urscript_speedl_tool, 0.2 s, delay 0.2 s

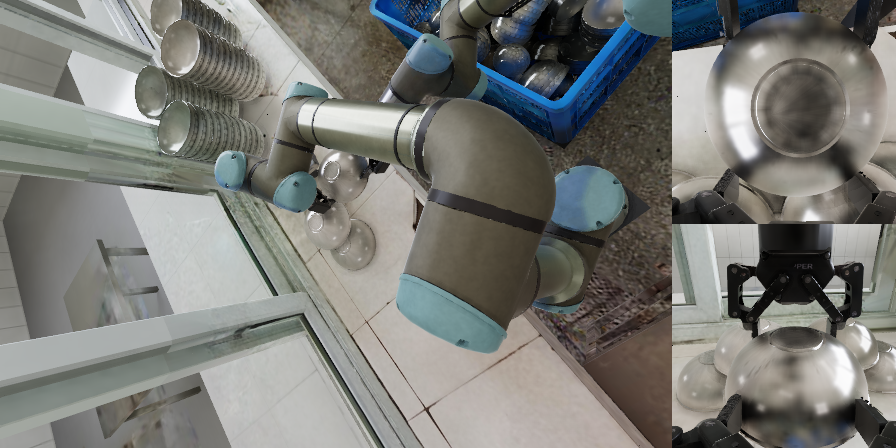R -467 768 193, -78 36 -50, -54 1 84, 88. L -558 772 136, 0 100 0, 54 1 -84, 88. Camera 879, -56 83 5, 83 56 0

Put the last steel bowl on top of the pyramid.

speedl(in_tool([0.094, 0.007, 0.038, 0.00, 0.00, 0.00]), a=5) # right
rq_move(1) # right
speedl(in_tool([-0.062, -0.006, -0.073, 0.00, 0.00, 0.00]), a=5) # left
rq_move(0) # left
